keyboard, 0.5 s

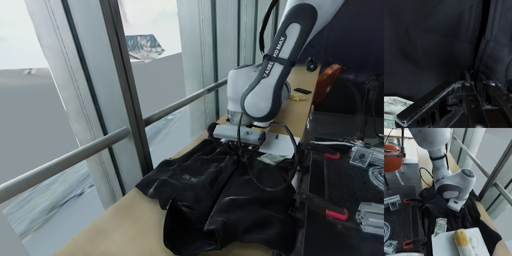R 146 423 574, 0 100 -1, -88 1 48, 12. Camera 404, -3 42 91, 100 8 0

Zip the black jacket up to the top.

> a1 s2 x12
